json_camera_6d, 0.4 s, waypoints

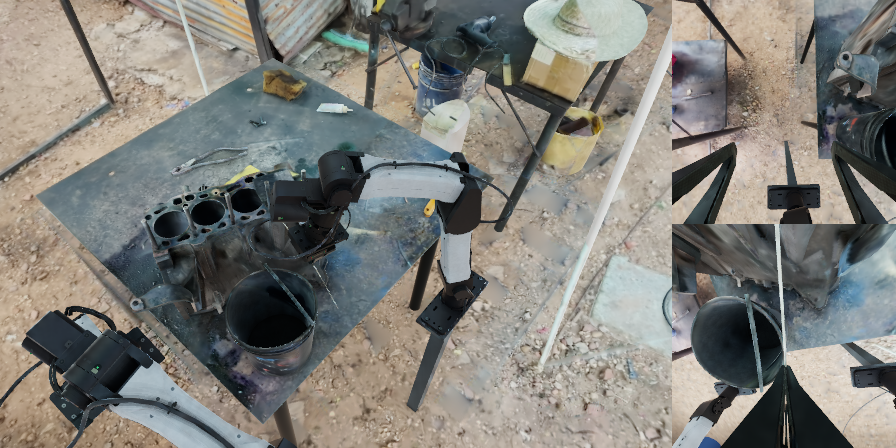R -51 67 966, -23 58 78, 81 -34 48, 1. L -355 244 758, -35 31 88, 66 -59 47, 98. Camera 1052, 0 -63 -78
{"right": {"position": [-0.051, 0.067, 0.966], "rotation": [-0.546, -0.740, 0.393, 0.807, -0.338, 0.485], "gripper": 0.001}, "left": {"position": [-0.355, 0.244, 0.758], "rotation": [-0.666, -0.746, -0.006, 0.658, -0.590, 0.468], "gripper": 0.098}}

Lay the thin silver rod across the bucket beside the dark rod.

{"right": {"position": [-0.126, 0.134, 0.945], "rotation": [-0.627, -0.604, 0.493, 0.748, -0.290, 0.596], "gripper": 0.000}, "left": {"position": [-0.355, 0.244, 0.758], "rotation": [-0.665, -0.747, -0.007, 0.658, -0.590, 0.468], "gripper": 0.098}}
